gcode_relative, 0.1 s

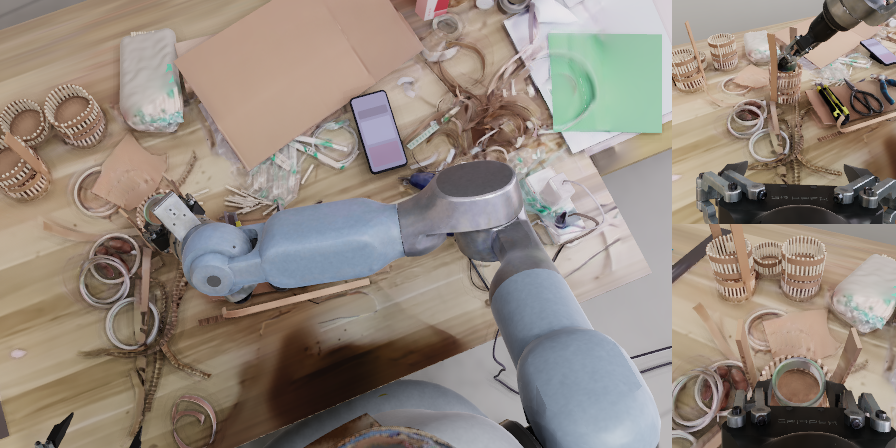R 575 86 116, 62 18 -76, 29 -96 0, 55. L 295 282 185, 60 -48 -64, -62 -78 1, 103. Camera 106 4 1322, 25 -13 -96, -47 -88 0

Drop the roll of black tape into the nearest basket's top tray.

T1 G91 G1 X0.3 Y-0.4 Z-2.6 A0.0 B0.0 C0.0 S40.3
T2 G91 G1 X0.0 Y0.0 Z0.0 A0.0 B0.0 C0.0 S103.3
